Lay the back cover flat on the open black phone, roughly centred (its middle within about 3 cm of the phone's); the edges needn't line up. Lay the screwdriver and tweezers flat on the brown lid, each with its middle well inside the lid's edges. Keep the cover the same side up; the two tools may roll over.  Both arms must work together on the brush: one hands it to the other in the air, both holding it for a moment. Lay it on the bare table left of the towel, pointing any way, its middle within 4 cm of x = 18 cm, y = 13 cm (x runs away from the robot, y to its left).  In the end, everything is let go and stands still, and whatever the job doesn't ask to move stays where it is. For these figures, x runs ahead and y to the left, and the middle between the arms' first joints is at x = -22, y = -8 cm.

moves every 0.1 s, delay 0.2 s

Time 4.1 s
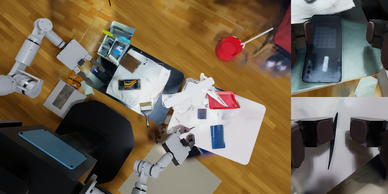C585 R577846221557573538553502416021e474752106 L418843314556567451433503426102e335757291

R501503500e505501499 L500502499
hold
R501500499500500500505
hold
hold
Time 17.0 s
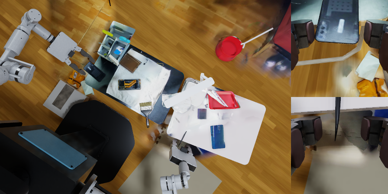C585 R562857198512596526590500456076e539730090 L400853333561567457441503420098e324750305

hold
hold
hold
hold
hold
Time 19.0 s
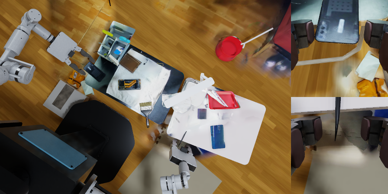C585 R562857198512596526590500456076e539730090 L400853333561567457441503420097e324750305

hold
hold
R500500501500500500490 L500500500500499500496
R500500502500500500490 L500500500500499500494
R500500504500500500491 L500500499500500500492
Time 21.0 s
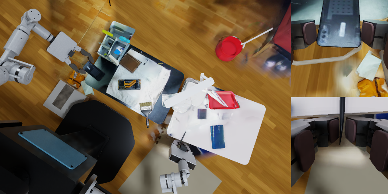C585 R561857200512596525590500456022e541731093 L400852333561567458441503420071e324751305

hold
hold
hold
hold
hold
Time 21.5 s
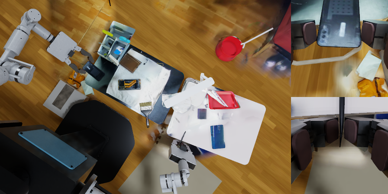C585 R561857201512596525590500456017e541731093 L400852333561567458441503420071e324751305

hold
hold
hold
R500499500 L500498500
R500498499 L500495500
R500495499 L500490501
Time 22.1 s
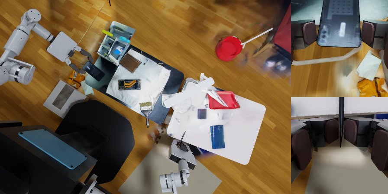C585 R561857201512596525590500456017e541731093 L400852333561567458441503420071e324751304

R500492499 L500487500
R501487502 L500487500
R502484504 L500489500
R504486510 L500494500
R507488515
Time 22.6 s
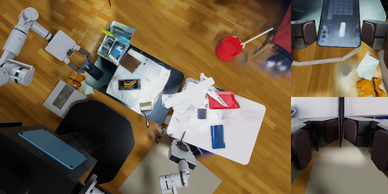C585 R560853201512596526590500457017e542730093 L399847333561567457440503420071e324752303

R505493510
R502498504
hold
hold
hold
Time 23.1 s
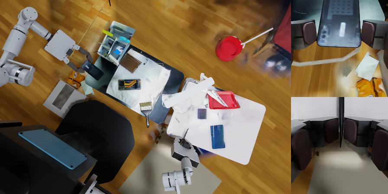C585 R564848206513596527590500456017e544730095 L399846333561567458440503420071e324753300

R498499502500499500500 L514494493500495500500
R496497506501498500500 L528488486500490500500
R492495512501496500500 L542486475500487499500
R490494516502494500500 L551485471500484499500
R488492522503492500500 L555489467500483499500
R485491525502491499500 L556493465500482500500
R483489528503491499500 L556497464500482500500
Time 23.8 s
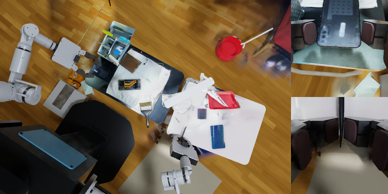C585 R560847210511595529593501462017e545731097 L418840324569567472460503408071e333761274

R482489529503491499500 L555501461499483499500e519492420
R481491528503490499500e508504516 L556500464499483499500e488494429
R479491529503490500500e502509515 L553503461499485499500
R479493528502492500500 L541510469500490501500
R476493531502494500500 L531516479500495503500e488500487
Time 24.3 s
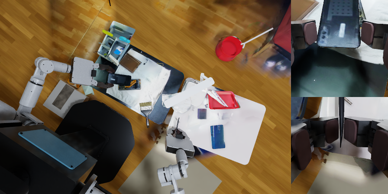C585 R551842224507594535598500480017e547735104 L447839308574567497494503400071e342760236

R474494530501494500500 L519517491500498503500e489504505
R472495530500495500500 L509518495500500503500
R472495530500495500500e507508534 L503511499
R471496531501495500500e509505534 L501502501e483507514
R473497529501495500500 Le475509517
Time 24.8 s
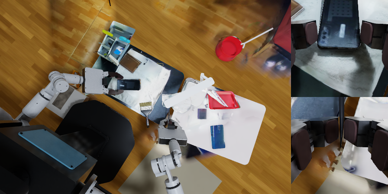C585 R537839240502593537600501491017e545743118 L459846300571570503501503400071e337760229

R471498528500496500500 L498501499
R471498529500496500500 L499501499500501501519
R469498530500495500500e499506536 L500500500500500501519e483505515
R472498529500495500500e501503536 L501499501500500500511e473507520
R474498531501495500500 L498501498501502500506
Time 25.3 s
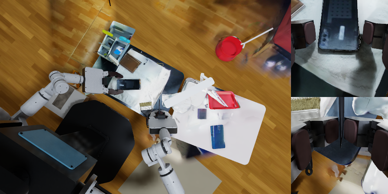C585 R522838254499593537600501499017e545748135 L459847301571570503502502400085e331762233

R475499531501496500500 L492487500
R474500532500496500500 L486474500e469504515
R475500534500496500500e496499540 L472475509498510498500e423505587
R486499520e503495524 L476487504500509500500
R488499520 L463490514502511502500
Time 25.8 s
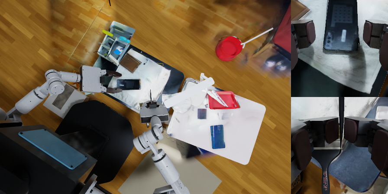C585 R509839270496593537600501507017e542750153 L456839301572569499498501400092e320761245

R482501528500498500500 L446490502501521501500e416395682
R477501535500497500500 L422496519500523502505e444377650
R479501536500497500500 L417497530500522503510
R480501536e496489538 L423491533499519502500e483426552
R481502536501498500500e497486538 L433489532498516502500e487458522
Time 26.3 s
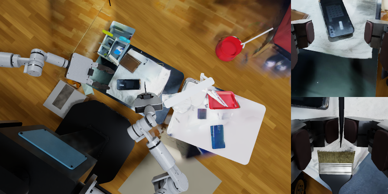C585 R501839284495593536599501510017e539749170 L439831306572566479468505405099e283734314

R482502536501497499500 L447485526497513500500e491476510
R482502534500497500500 L467497518498504502500
R480501536500497500500 L482505509498498504500
R481501536500497500500e487482537 L485509504499497504500
R480501535e487480537 L485509504499497504500
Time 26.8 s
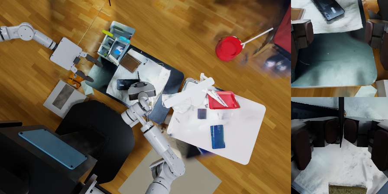C585 R491841302493593536599501515017e534743188 L420825316567565463447506415100e280718326

R483502534500498499500 L484509503498497505500
R481501536501497499500 L485508504498497504500
R483501530 L491505503
R486501526500498500500e485477528 L495504501
R489504520e491477524 L497502500
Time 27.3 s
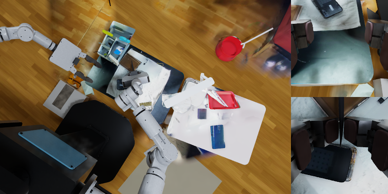C585 R481843320492593536598501519017e524735205 L419826315566566463448505415100e280718326

R497505517 L498501500
R496509510
R496511506
R498510503e498491508
R499509501e502490508
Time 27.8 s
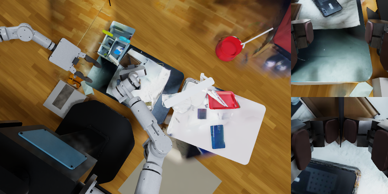C585 R477846330491593537598501521017e518728214 L418826316566566463448504414100e279717326

R503504502
hold
hold
hold
hold
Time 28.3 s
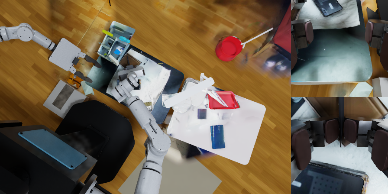C585 R474849329490593536598502522017e516726216 L418826316566566463448504414101e279717326

hold
hold
hold
hold
hold
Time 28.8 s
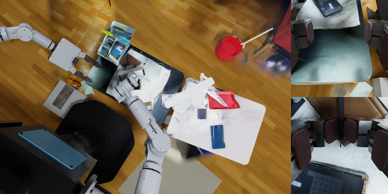C585 R474849329490593536598502522017e516726216 L418826316566566463448504414100e279717326

hold
hold
hold
hold
hold
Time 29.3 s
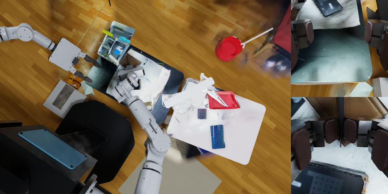C585 R474849329490593536598502522017e516726216 L418826316566566463448504414100e279717326

hold
hold
hold
hold
hold
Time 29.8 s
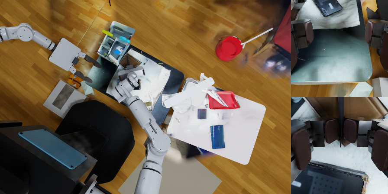C585 R474849329490593536598502522017e516726216 L418826316566566463448504414101e279717326

hold
hold
hold
hold
hold
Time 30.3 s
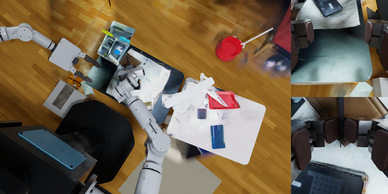C585 R474849329490593536598502522017e516726216 L418826316566566463448504414100e279717326

hold
hold
hold
hold
hold
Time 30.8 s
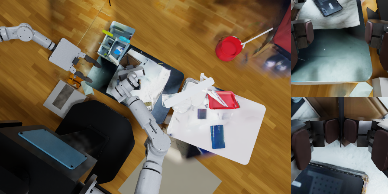C585 R474849329490593536598502522017e516726216 L418826316566566463448504414100e279717326

hold
hold
hold
hold
hold
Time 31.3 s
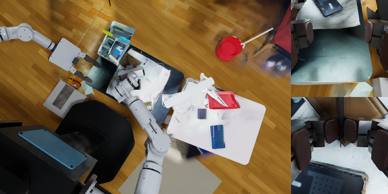C585 R474849329490593536598502522017e516726216 L418826316566566463448504414101e279717326

hold
hold
hold
hold
hold
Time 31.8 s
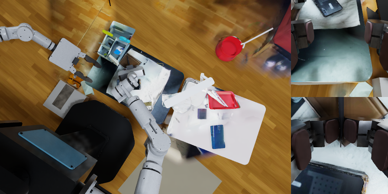C585 R474849329490593536598502522017e516726216 L418826316566566463448504414100e279717326

hold
hold
hold
hold
hold
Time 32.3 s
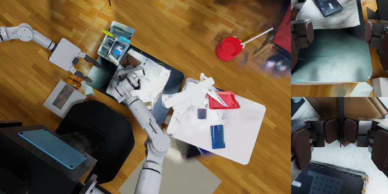C585 R474849329490593536598502522017e516726216 L418826316566566463448504414100e279717326

hold
hold
hold
hold
hold
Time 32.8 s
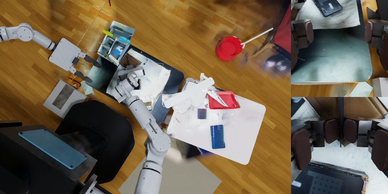C585 R474849329490593536598502522017e516726216 L418826316566566463448504414101e279717326

hold
hold
hold
hold
hold
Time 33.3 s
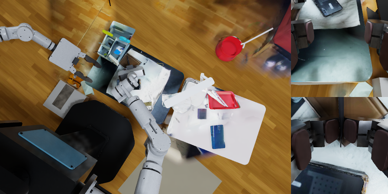C585 R474849329490593536598502522017e516726216 L418826316566566463448504414100e279717326

hold
hold
hold
hold
hold
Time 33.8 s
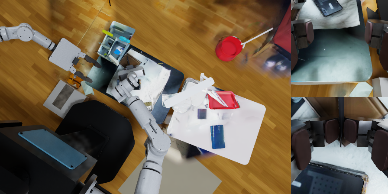C585 R474849329490593536598502522017e516726216 L418826316566566463448504414100e279717326

hold
hold
hold
hold
hold
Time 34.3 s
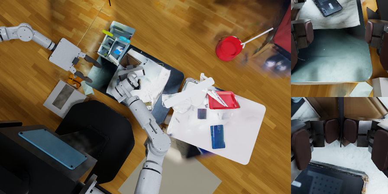C585 R474849329490593536598502522017e516726216 L418826316566566463448504414100e279717326

hold
hold
hold
hold
hold
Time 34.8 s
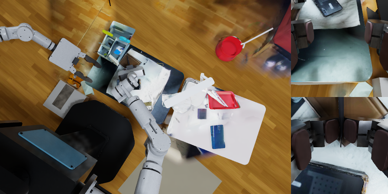C585 R474849329490593536598502522017e516726216 L418826316566566463448504414100e279717326

hold
hold
hold
hold
hold
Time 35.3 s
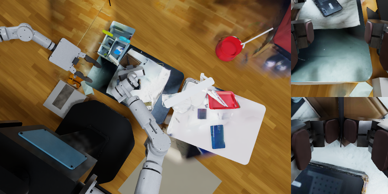C585 R474849329490593536598502522017e516726216 L418826316566566463448504414100e279717326

R500501500
hold
R500502500
R500502500e504493504
R500502500e504491505
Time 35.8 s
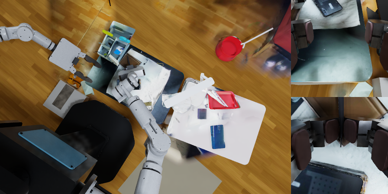C585 R475849329491593536598501521017e516726217 L418826316566566463448504414100e279717326

R500500500
R500500500
hold
hold
hold
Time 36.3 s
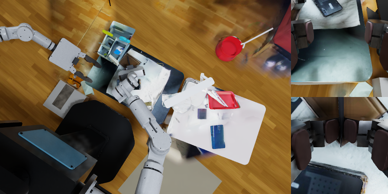C585 R475850330491593536598501521017e517724218 L418826316566566463448504414101e279717326

hold
hold
hold
hold
hold
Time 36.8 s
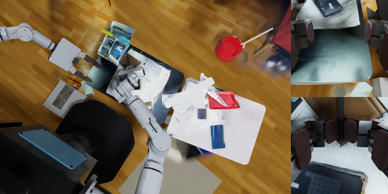C585 R475850330491593536598501521017e517724218 L418826316566566463448504414100e279717326

hold
hold
hold
hold
hold
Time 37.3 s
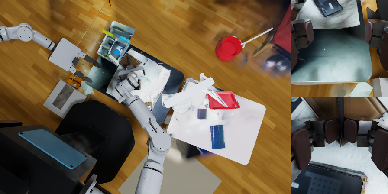C585 R475850329491593536598501521017e517724218 L418826316566566463448504414100e279717326

hold
hold
hold
hold
hold
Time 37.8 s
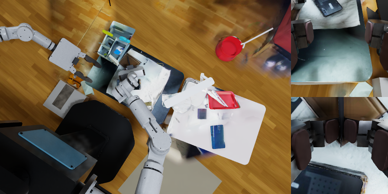C585 R475850329491593536598501521017e517724218 L418826316566566463448504414101e279717326

hold
hold
hold
hold
hold
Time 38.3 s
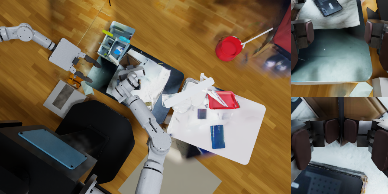C585 R475850329491593536598501521017e517724218 L418826316566566463448504414100e279717326

hold
hold
hold
hold
hold
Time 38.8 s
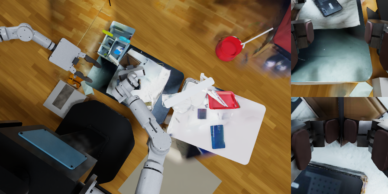C585 R475850330491593536598501521017e517724218 L418826316566566463448504414100e279717326

hold
hold
hold
hold
hold
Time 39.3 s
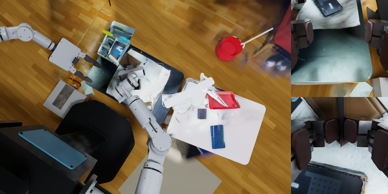C585 R475850330491593536598501521017e517724218 L418826316566566463448504414100e279717326

hold
hold
hold
hold
hold
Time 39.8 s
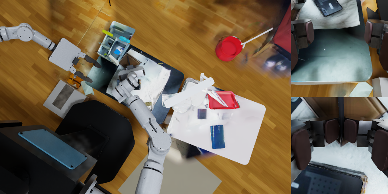C585 R475850330491593536598501521017e517724218 L418826316566566463448504414100e279717326

hold
hold
hold
hold
hold
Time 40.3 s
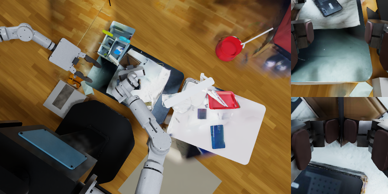C585 R475850330491593536598501521017e517724218 L418826316566566463448504414100e279717326

hold
hold
hold
hold
hold
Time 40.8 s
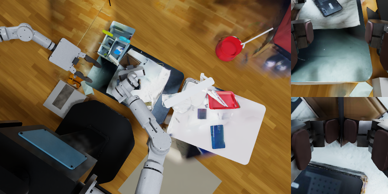C585 R475850330491593536598501521017e517724218 L418826316566566463448504414101e279717326

hold
hold
hold
hold
hold
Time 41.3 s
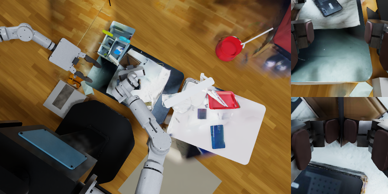C585 R475850330491593536598501521017e517724218 L418826316566566463448504414100e279717326

hold
R500499500
R500498500
R500497500500500500505
R500497500500500500505
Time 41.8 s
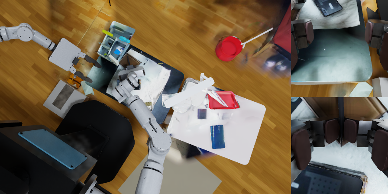C585 R475850330491593536598501521017e517724218 L418826316566566463448504414100e279717326

R500498500500500500507
R500498500500500500509
R500497500500500500506e504493503
R500497500500500500508e505493503
R505487493501500500511
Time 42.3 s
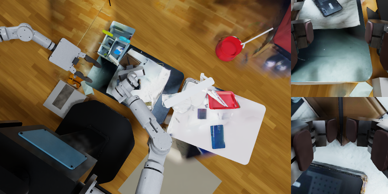C585 R474849329491593536598501522028e519723217 L418826316566566463448504414101e279717326

R506476485502501501516
R513474467506502501515
R515474454510502502512
R518487442510502502512e550540422
R520496440510503502508e534544412
